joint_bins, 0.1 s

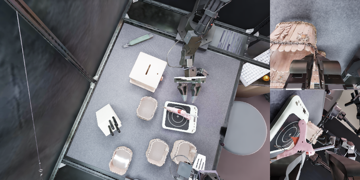R joints -6 2 56 140 48 76, -61 -53 135, -39 86 -32, -61 2 80, 39. L joints -43 4 32 20 73 -141, -124 238 83, 44 -1 -90, 1 100 -1, 3. Camera 135 148 914, 7 -20 -98, -94 -35 0

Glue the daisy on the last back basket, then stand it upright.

128 128 128 128 128 128 186 128 129 129 128 125 128 0
